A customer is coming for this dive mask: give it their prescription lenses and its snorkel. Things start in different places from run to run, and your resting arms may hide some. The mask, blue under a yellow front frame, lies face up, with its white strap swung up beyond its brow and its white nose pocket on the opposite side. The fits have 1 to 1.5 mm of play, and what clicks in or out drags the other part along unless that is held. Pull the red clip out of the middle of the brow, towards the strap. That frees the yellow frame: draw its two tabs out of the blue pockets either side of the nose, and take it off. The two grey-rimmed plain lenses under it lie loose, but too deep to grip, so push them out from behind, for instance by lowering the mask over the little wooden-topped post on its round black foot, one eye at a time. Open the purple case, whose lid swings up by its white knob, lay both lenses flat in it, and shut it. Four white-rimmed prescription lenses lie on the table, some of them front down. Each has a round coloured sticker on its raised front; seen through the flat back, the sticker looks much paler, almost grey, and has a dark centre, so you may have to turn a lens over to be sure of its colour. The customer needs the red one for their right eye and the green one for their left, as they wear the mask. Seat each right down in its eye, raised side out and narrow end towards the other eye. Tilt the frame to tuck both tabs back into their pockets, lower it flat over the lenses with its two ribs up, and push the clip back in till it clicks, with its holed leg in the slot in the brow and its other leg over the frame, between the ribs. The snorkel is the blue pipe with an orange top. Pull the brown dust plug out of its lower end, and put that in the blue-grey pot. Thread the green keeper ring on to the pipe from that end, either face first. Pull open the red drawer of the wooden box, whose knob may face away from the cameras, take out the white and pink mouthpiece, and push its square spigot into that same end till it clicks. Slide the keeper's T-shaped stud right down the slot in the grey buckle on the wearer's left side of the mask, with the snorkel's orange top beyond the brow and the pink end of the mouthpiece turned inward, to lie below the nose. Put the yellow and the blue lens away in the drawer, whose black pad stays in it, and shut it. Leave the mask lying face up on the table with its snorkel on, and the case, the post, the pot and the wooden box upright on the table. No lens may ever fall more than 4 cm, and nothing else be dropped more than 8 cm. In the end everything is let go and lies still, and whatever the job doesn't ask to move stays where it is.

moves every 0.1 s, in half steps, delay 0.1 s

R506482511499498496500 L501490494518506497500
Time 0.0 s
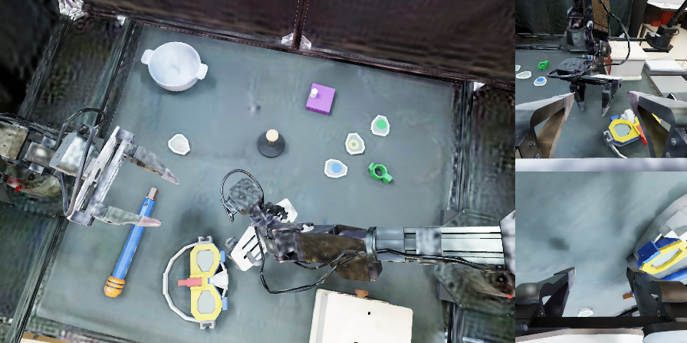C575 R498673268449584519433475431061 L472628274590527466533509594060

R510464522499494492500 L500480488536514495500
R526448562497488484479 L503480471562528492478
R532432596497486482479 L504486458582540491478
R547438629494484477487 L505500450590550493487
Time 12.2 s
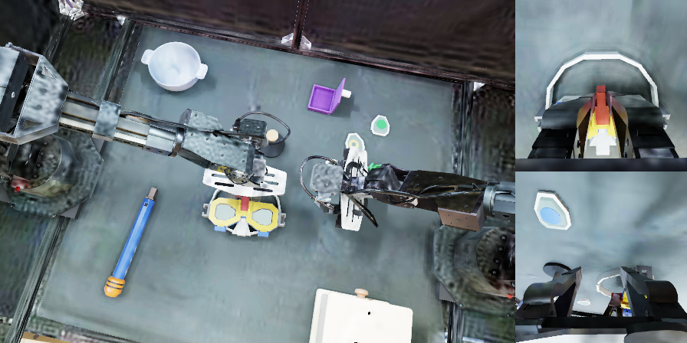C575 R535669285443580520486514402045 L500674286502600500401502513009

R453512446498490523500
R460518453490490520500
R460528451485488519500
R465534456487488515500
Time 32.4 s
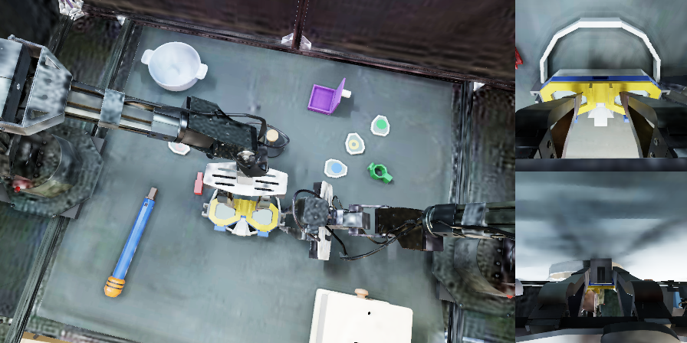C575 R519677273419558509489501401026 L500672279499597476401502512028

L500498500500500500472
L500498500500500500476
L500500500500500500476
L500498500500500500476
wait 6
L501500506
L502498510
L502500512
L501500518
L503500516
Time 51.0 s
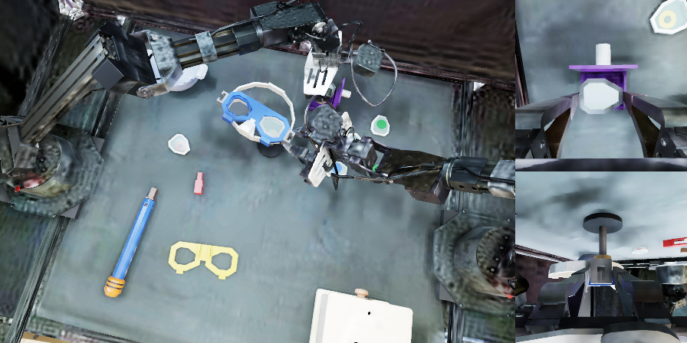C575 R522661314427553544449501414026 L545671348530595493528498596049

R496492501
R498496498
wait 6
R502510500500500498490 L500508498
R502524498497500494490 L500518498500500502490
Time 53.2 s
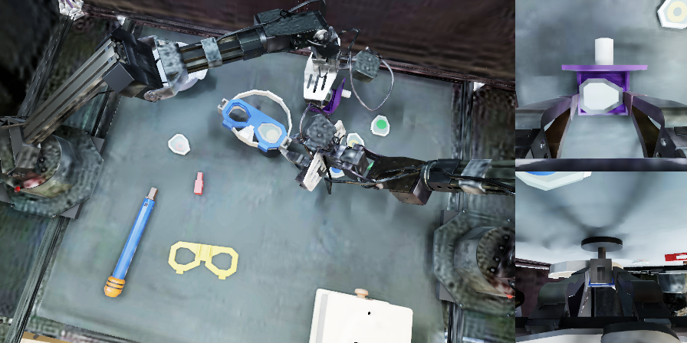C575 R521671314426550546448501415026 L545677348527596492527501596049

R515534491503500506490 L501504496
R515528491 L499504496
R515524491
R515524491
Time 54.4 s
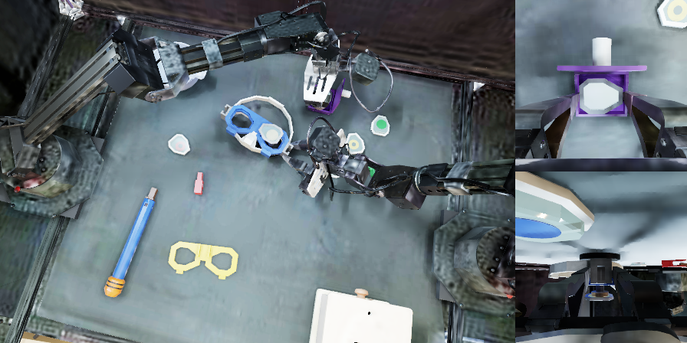C575 R523675312424547545449501414026 L545678347527596492527501596049

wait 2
L500500500500500500514
L500498500500500500507
L500500500500500500505
hold
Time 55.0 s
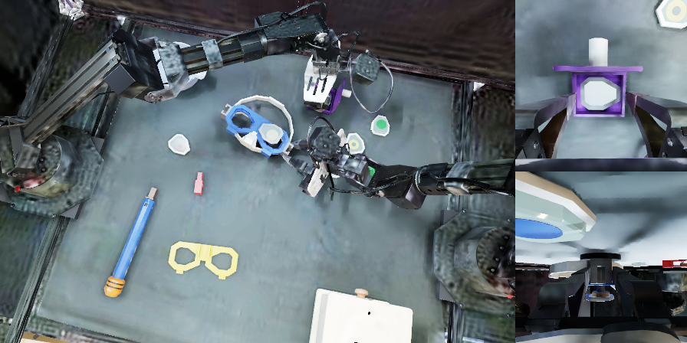C575 R523675312424547545449501414026 L545678347527596492527501596056

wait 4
L496482503
L491464506500498500500
L466438513500482498500
L443416523499464494500
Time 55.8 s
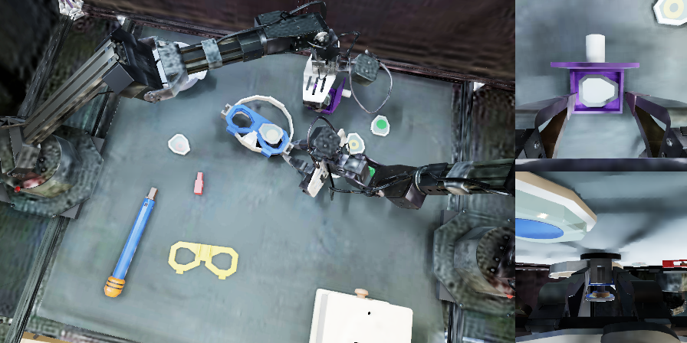C575 R523675312424547545449501414026 L542676346525597491525502597055

L414404516499438492505
L393406504496418491505
L397424473496412491500
L406444453497414493500
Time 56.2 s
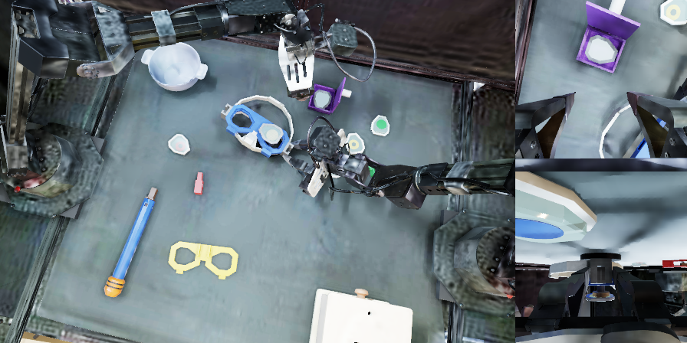C575 R523675312424547545449501414026 L525660346530595501477506597059

L426468433497422494500
L440482420497428494500
L461498414499436496500
L474508415499440496500
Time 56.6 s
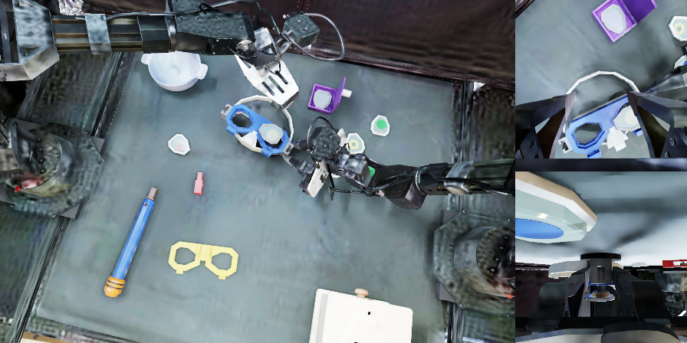C575 R523675312424547545449501414026 L514656332530595512433512573059

L494516426500456498500
L508520435502468500500
L509528462502482502500
L507538482502492502500
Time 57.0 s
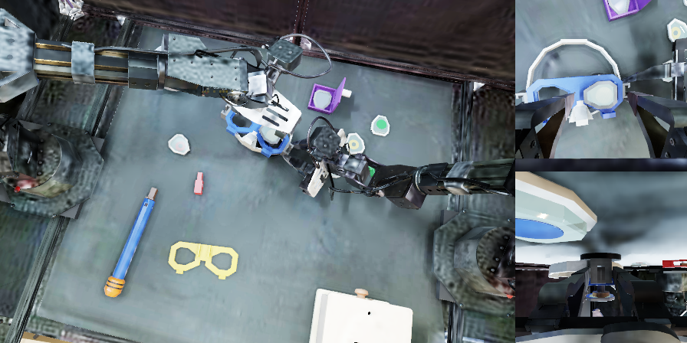C575 R523675312424547545449501414026 L513658319528594517417515554059

L504532499
L501524504
L501516504
L501516504
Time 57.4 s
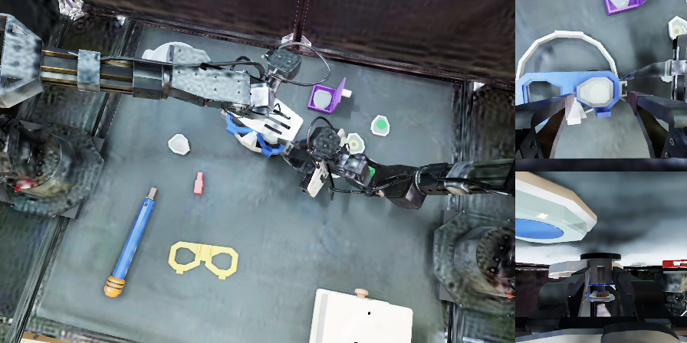C575 R523675312424547545449501414026 L514660318529594518417516553059

L501516504
L501514504
L500510502
L500506500
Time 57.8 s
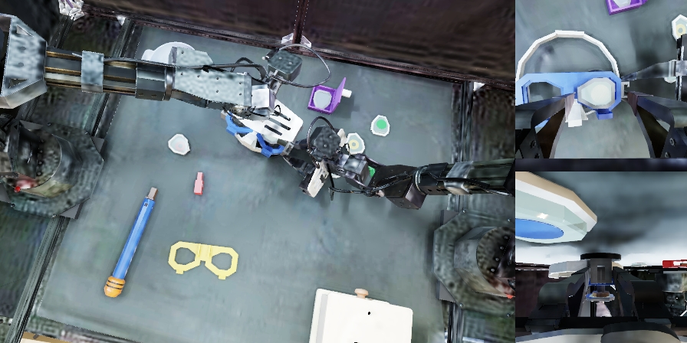C575 R523675312424547545449501414026 L514661319528594518417514553059

hold
hold
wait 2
L500508500501500504500
L498520500
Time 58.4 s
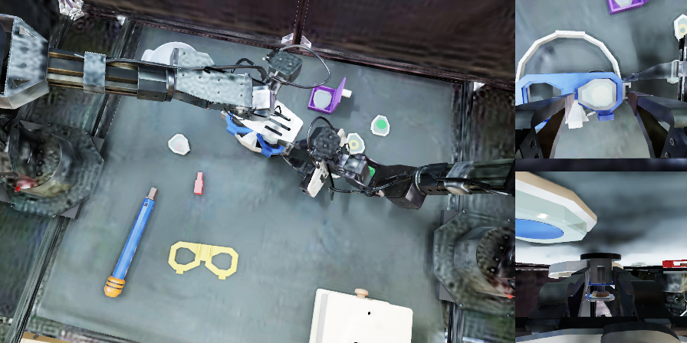C575 R523675312424547545449501414026 L514662319527595519417513554059

L498524498501500506500
L498526498499502506500
L498516498
L500504500
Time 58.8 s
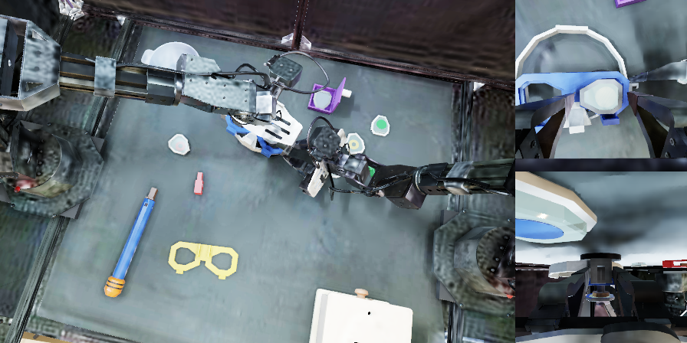C575 R523675312424547545449501414026 L513667319523595519416510553059

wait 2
L502496500
L504496499
L504496499
hold
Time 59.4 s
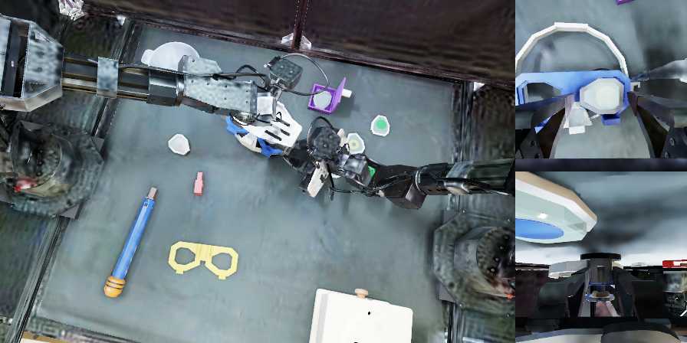C575 R523675312424547545449501414026 L513667319523596518416510554059

hold
hold
hold
L500500500500500500460
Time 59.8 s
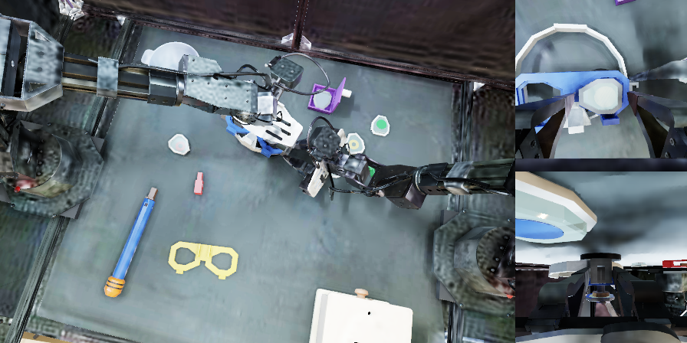C575 R523675312424547545449501414026 L513667319523596518416510554059

L500500500500500500460
L500500500500500500460
L500500500500500500460
L498500500500500500460
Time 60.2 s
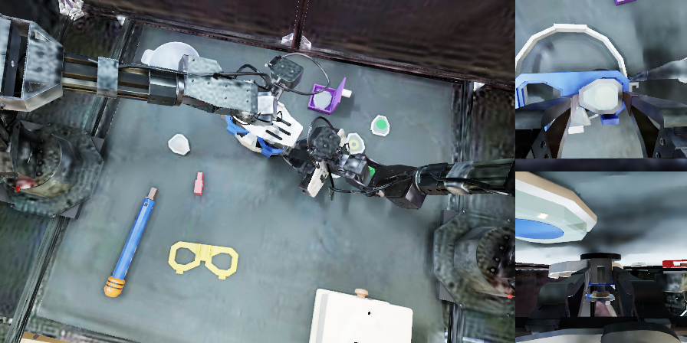C575 R523675312424547545449501414026 L513667319523596518416510554048

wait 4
L500480502
L502458500500504500490
L528442521504532499490
L553440545506562497490
